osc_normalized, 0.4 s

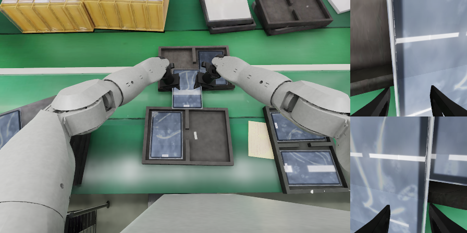R 661 -77 54, 1 35 -94, -2 -94 -35, 46. L 657 56 48, -1 -34 -94, -2 -94 34, 47. Base. Head 0 68. Camera 159 61 885, 37 -1 -93, 0 -100 0

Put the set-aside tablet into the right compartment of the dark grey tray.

[-0.002, 0.030, 0.015, -0.007, -0.010, -0.007, -0.01, -0.001, -0.027, 0.009, 0.012, -0.003, 0.000, -0.02, 0.000, 0.000, 0.000, 0.000, 0.000]
